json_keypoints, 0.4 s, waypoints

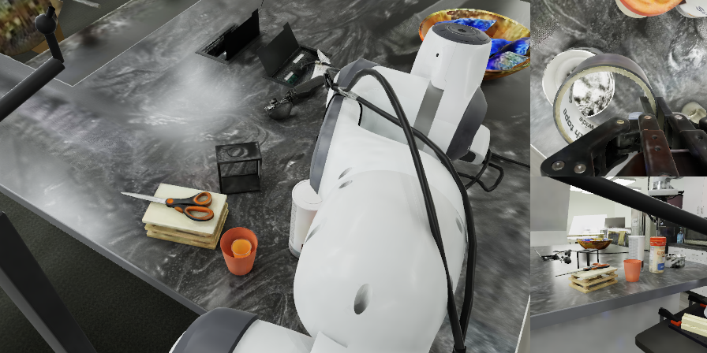R 374 -36 212, 0 0 -100, 76 65 0, 8. Camera -195 -1 856, 63 24 -74, 37 -93 1
{"arm": {"points": [374.0, -36.2, 332.0, 362.7, -44.9, 212.0, 384.4, -26.5, 212.0]}}

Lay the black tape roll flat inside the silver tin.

{"arm": {"points": [353.9, -83.3, 274.7, 346.6, -90.5, 154.7, 361.1, -76.7, 154.7]}}
